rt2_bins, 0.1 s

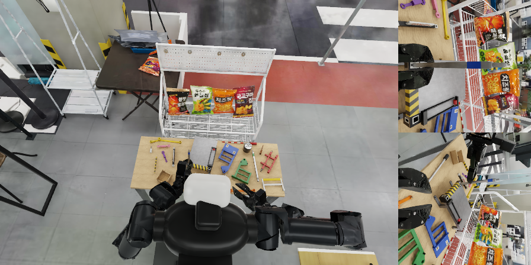R 266 -186 190, 69 59 -42, 65 -76 -1, 23. L 441 82 132, 85 -19 -48, -21 -98 0, 10. Camera -125 42 1408, 52 -1 -85, 2 -100 3

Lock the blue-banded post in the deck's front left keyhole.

0 128 128 128 128 128 128 191 128 128 127 128 128 128 255
